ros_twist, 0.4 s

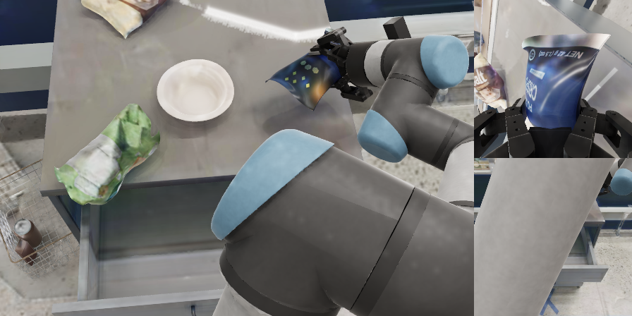R 772 -234 109, 60 40 -70, -58 -38 -72, 55. Camera 118 16 929, 50 -7 -86, -13 -99 0

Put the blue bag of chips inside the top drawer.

twist: {linear: {x: -0.105, y: 0.058, z: 0.003}, angular: {x: -0.10, y: 0.21, z: -0.28}}
gripper: {position: 0.055}
